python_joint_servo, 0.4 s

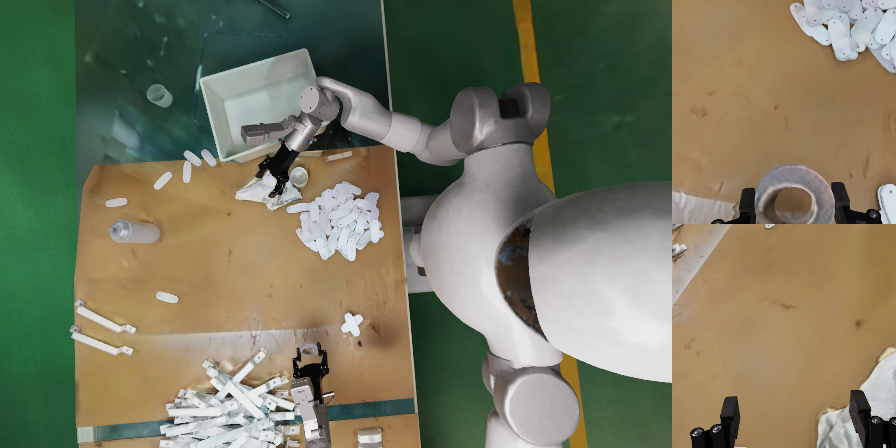R joints 0 11 19 -109 -6 56 61, 464 -209 200, 65 58 -50, 48 -81 -33, 71. L joints -87 74 114 -90 -52 -3 -55, 381 255 183, 11 -72 -69, -98 -18 3, 49. Camera 287 -31 994, 0 -7 -100, -100 7 0
right.servo_j([-0.004, 0.184, 0.325, -1.909, -0.108, 0.985, 1.072])
right.gripper.move(0.071)
left.servo_j([-1.515, 1.292, 1.987, -1.572, -0.904, -0.056, -0.958])
left.gripper.move(0.049)

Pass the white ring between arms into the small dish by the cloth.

right.servo_j([0.018, 0.189, 0.274, -1.838, 0.055, 1.026, 1.076])
left.servo_j([-1.456, 1.238, 1.969, -1.569, -1.045, -0.175, -0.926])
left.gripper.move(0.043)
